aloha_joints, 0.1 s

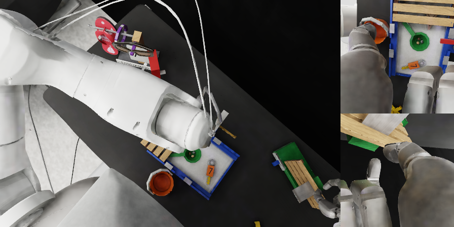R joints 106 -65 -31 83 -74 4 -9, 535 -356 188, 9 26 -96, -94 34 0, 14, tips -39 -87 192, -35 -105 191, -19 -80 96, 0 -82 92, 20 -87 81. L joints 136 -30 -34 112 -73 45 -6, 347 61 302, -18 42 -89, 73 -55 -41, 89, tips -56 52 199, -57 156 198, -17 78 100, 1 80 93, 21 83 84. Camera 261 25 998, 15 14 -98, 68 -73 0
[2.369, -0.515, -0.589, 1.963, -1.275, 0.787, -0.105, 0.93, -0.056, 0.052, 0.199, -0.057, 0.156, 0.198, -0.017, 0.078, 0.100, 0.001, 0.080, 0.093, 0.021, 0.083, 0.084, 1.844, -1.141, -0.538, 1.446, -1.296, 0.071, -0.165, 0.15, -0.039, -0.087, 0.192, -0.035, -0.105, 0.191, -0.019, -0.080, 0.096, 0.000, -0.082, 0.092, 0.020, -0.087, 0.081]

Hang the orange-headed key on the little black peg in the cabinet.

[2.369, -0.515, -0.589, 1.963, -1.275, 0.787, -0.105, 0.96, -0.056, 0.052, 0.199, -0.057, 0.155, 0.198, -0.017, 0.078, 0.100, 0.001, 0.080, 0.093, 0.021, 0.083, 0.084, 1.864, -1.156, -0.535, 1.456, -1.301, 0.094, -0.167, 0.18, -0.039, -0.088, 0.192, -0.035, -0.105, 0.191, -0.019, -0.080, 0.096, 0.000, -0.082, 0.092, 0.020, -0.087, 0.081]
